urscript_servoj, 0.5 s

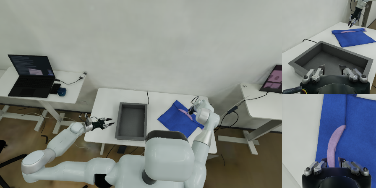R joints 36 69 -150 51 -76 -6 32, 653 -383 72, 31 12 -94, -83 51 -20, 31. L joints 28 4 38 -103 -65 -10 35, 423 291 230, 49 -71 -50, -82 -57 0, 38. Camera -105 45 1452, 56 2 -83, 8 -100 2
servoj([0.6282, 1.1978, -2.6227, 0.8877, -1.3323, -0.0970, 0.5641]) # right
rq_move(169) # right
servoj([0.4819, 0.0691, 0.6646, -1.8013, -1.1272, -0.1809, 0.6190]) # left
rq_move(149) # left

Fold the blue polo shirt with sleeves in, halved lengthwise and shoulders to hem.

servoj([0.5928, 1.2389, -2.5574, 0.8258, -1.4328, 0.0071, 0.5700]) # right
rq_move(152) # left
